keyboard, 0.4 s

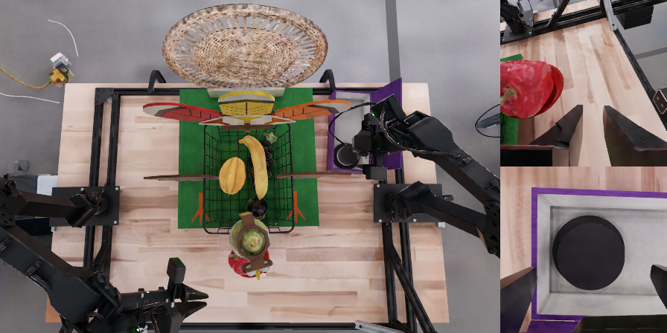R 326 825 157, -24 97 1, 2 0 100, 79. L -103 669 -209, 83 55 -8, -20 16 -97, 13. Camera 920, 1 99 13, 100 -1 0

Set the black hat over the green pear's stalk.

L> a1 f14 s20 i1 e1 j4 x1
